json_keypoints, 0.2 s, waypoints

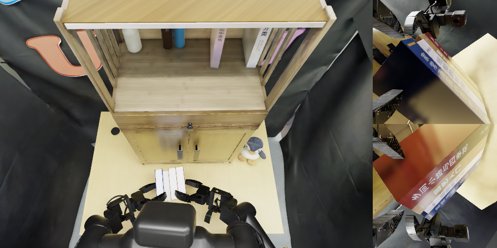R 259 -19 266, 36 89 -27, -57 44 70, 105. L 248 55 265, 48 -83 -27, 49 51 -70, 105. Camera 61 -46 1408, 43 -1 -90, 0 -100 1
{"right": {"points": [216.5, -126.1, 298.1, 294.9, -46.2, 222.0, 223.7, 8.6, 309.2]}, "left": {"points": [189.8, 154.5, 297.6, 278.8, 86.7, 221.5, 217.0, 22.5, 309.3]}}

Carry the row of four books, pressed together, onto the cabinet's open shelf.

{"right": {"points": [209.3, -117.5, 312.5, 287.4, -31.8, 242.7, 215.8, 16.1, 333.5]}, "left": {"points": [196.2, 136.5, 313.1, 282.8, 59.2, 243.5, 216.0, 4.3, 334.1]}}
